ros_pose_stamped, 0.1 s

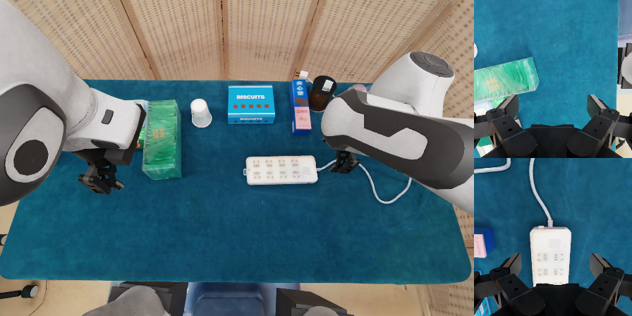R 463 -234 152, -6 11 -99, -99 -14 4, 85. L 327 243 304, -1 0 -100, -100 3 1, 85. Camera 181 4 754, 38 3 -93, 10 -99 1
right_pose: {position: {x: 0.4630, y: -0.2338, z: 0.1522}, orientation: {x: -0.752, y: 0.656, z: 0.058, w: 0.023}}
right_gripper: {position: 0.0850}
left_pose: {position: {x: 0.3273, y: 0.2431, z: 0.3036}, orientation: {x: 0.698, y: -0.716, z: -0.004, w: 0.004}}
left_gripper: {position: 0.0849}

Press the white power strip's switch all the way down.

right_pose: {position: {x: 0.4574, y: -0.2385, z: 0.1571}, orientation: {x: -0.749, y: 0.660, z: 0.057, w: 0.018}}
